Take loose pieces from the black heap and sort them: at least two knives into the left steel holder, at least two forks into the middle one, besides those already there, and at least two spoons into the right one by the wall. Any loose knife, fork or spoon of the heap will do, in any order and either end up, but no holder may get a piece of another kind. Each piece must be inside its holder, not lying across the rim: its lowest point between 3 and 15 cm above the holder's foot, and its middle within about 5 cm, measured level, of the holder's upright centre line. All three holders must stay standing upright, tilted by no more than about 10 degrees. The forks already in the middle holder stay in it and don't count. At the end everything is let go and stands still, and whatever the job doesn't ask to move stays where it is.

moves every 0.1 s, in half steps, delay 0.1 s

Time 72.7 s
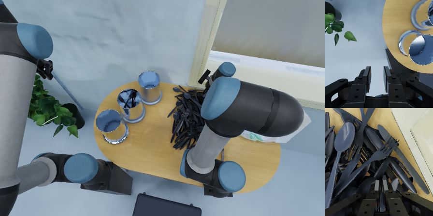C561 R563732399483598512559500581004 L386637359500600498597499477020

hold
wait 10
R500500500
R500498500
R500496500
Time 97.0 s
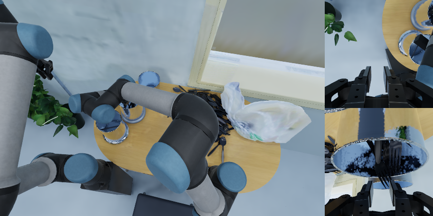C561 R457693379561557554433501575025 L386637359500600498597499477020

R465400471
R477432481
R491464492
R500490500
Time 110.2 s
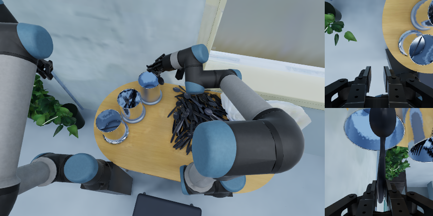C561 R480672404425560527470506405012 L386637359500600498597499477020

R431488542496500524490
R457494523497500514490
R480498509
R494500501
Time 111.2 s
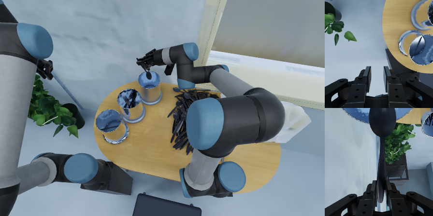C561 R469672412418550527469501405012 L386637359500600498597499477020

R512672500
R512664488
R511618486
R506556491
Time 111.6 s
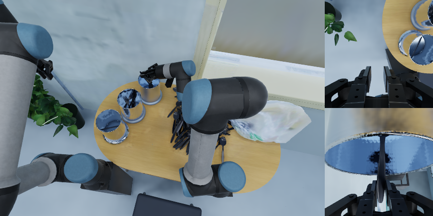C561 R470699412418550527469501405012 L386637359500600498597499477020

R505516497
hold
hold
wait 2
R500498500500500500514
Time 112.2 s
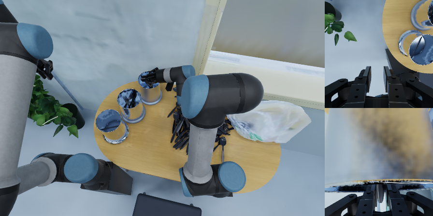C561 R471704411418550527469500405012 L386637359500600498597499477020

R500494500500500500510
R511472498500500500510
R520448493
R532426490
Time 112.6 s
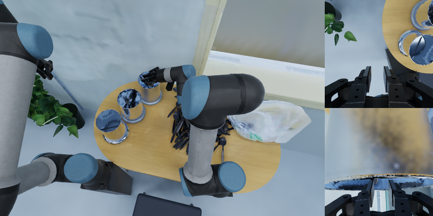C561 R472701411418550527469500405023 L386637359500600498597499477020

R537418487
R543410486
R546406484
R530438489
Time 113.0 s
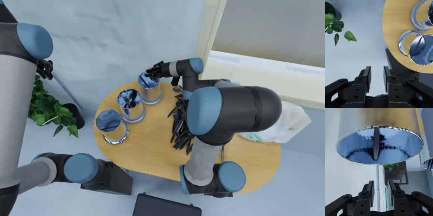C561 R479687408418550526469500405022 L386637359500600498597499477020

R513472496
hold
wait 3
R500498500539476487500
R500498500576454475500
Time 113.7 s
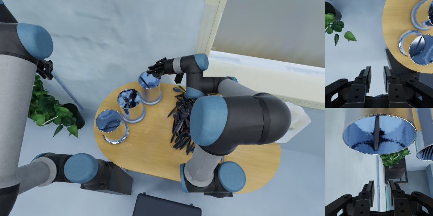C561 R481681407418550527469500405022 L386637359500600498597499477020

R500498500606436465500
R500498500606436467500
R500500500608434465500
R498498500606434465500
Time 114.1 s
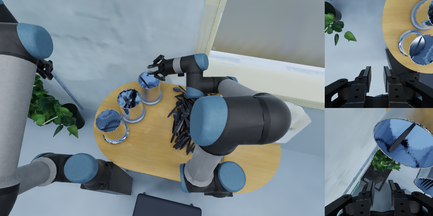C561 R481681407418550527511560421022 L386637359500600498597499477020

R500500500606436465500
R500500500606436467500
R500500500569458478500
R500500500528482491500
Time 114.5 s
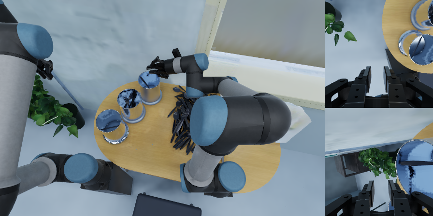C561 R481681407418550527547587484022 L386637359500600498597499477020

hold
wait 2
R510502500500502498500
R540508501502506490500
R584516499504512480500
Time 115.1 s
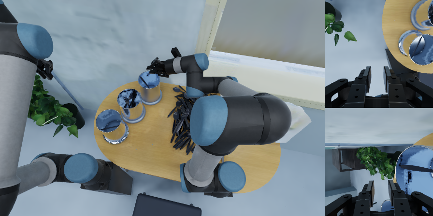C561 R482681407418551527550586491022 L386637359500600498597499477020

R629526493505516471500
R665538478503518460500
R692550454501518451500
R707562425496516446500
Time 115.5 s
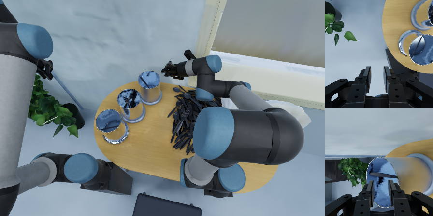C561 R506687405433565535565575487022 L386637359500600498597499477020

R713572391490512445500
R707580359482508444500
R688582331475502447500
R663584313468498451500
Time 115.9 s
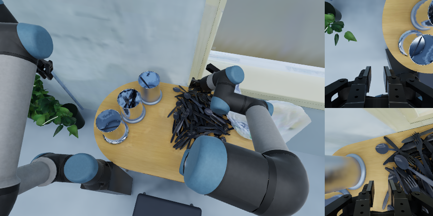C561 R539698389458584535583551478022 L386637359500600498597499477020

R633582301463492461500
R602578301461490468500
R573570314462486477500
R549560336464488483500
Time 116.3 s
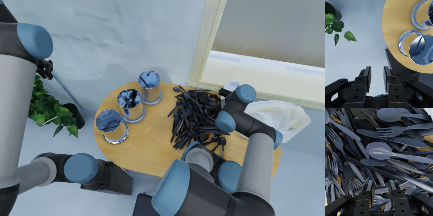C561 R567715349484598511595519474022 L386637359500600498597499477020

R529550363469488490500
R515536399477490494500
R505524438486494497500
R501510472494498499500
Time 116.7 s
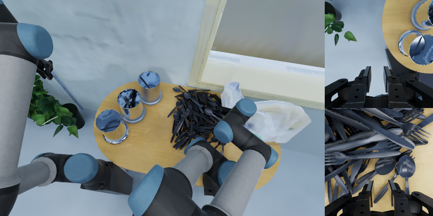C561 R572723326490599492597508479022 L386637359500600498597499477020

R499504492
hold
hold
hold
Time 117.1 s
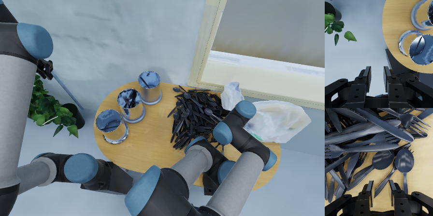C561 R573724324490599491597507479022 L386637359500600498597499477020

hold
R527522489492496501500
R570562462481490503500
R583578446475488503500
R550552460485492503500
R513516486
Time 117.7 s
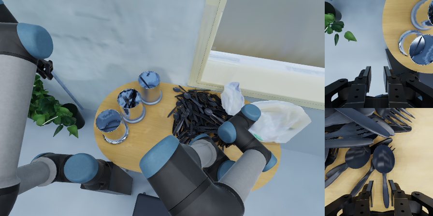C561 R582732319490598481598507483022 L386637359500600498597499477020

hold
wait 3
R500504500
R500506500
R498506500
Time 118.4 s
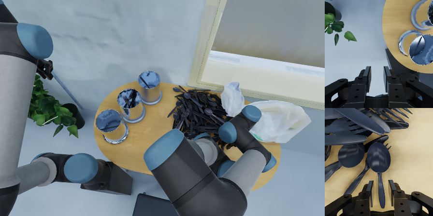C561 R584734317490597479598507484022 L386637359500600498597499477020

R498506500
R498506500
R500506500
R498506500
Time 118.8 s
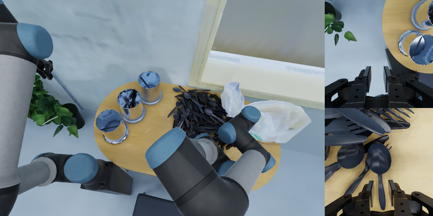C561 R583736317490597479598507484022 L386637359500600498597499477020

R498506500
R498506500
R500504500
R500504500
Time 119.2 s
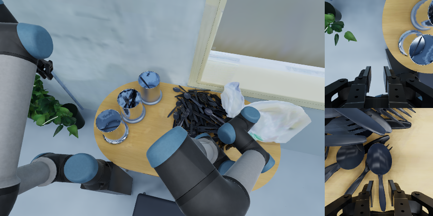C561 R583736317490597479598507484022 L386637359500600498597499477020

R500504500
R498506500
R498506500
R498506498
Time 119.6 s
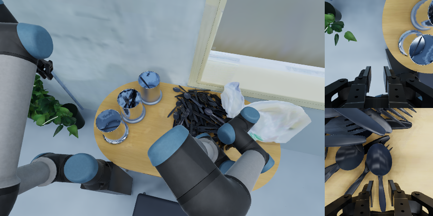C561 R583737317490597479598507484022 L386637359500600498597499477020

R500506498
R500506498
R500506500
R498506500
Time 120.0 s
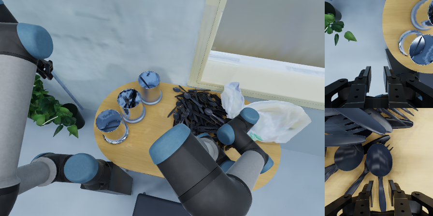C561 R583738317490597479598507484022 L386637359500600498597499477020

R498506500
R500506500
R500504500
R500504498
